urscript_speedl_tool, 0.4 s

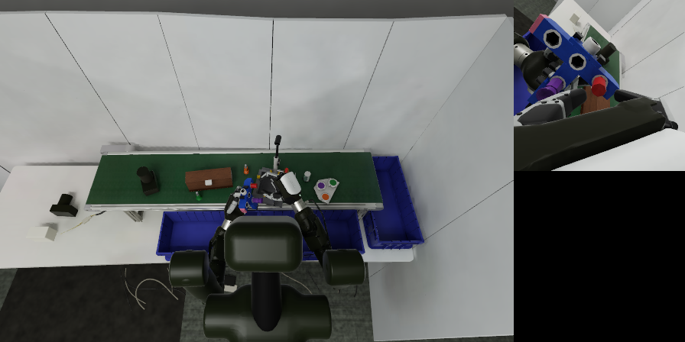R -2 990 513, -92 34 18, -10 -67 74, 32, tips -6 121 172, -8 172 177, -15 118 112, -34 121 109, -54 124 107. L -97 1022 489, 25 -97 -5, 23 1 97, 22, tips 5 131 166, 8 174 170, 20 125 109, 38 127 108, 58 129 106. Camera 1270, -2 86 51, 100 2 0

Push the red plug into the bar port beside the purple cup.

speedl(in_tool([0.000, -0.004, 0.030, 0.00, 0.00, 0.00]), a=5) # right
rq_move(175) # right
set_thumb([0.000, 0.000, 0.000]) # right
set_index([0.000, 0.000, 0.000]) # right
set_middle([0.000, 0.000, 0.000]) # right
set_ring([0.000, 0.000, 0.000]) # right
set_little([0.000, 0.000, 0.000]) # right
speedl(in_tool([0.000, 0.000, 0.000, 0.00, 0.00, 0.00]), a=5) # left
rq_move(255) # left
set_thumb([0.000, 0.000, 0.000]) # left
set_index([0.000, 0.000, 0.000]) # left
set_middle([0.000, 0.000, 0.000]) # left
set_ring([0.000, 0.000, 0.000]) # left
set_little([0.000, 0.000, 0.000]) # left
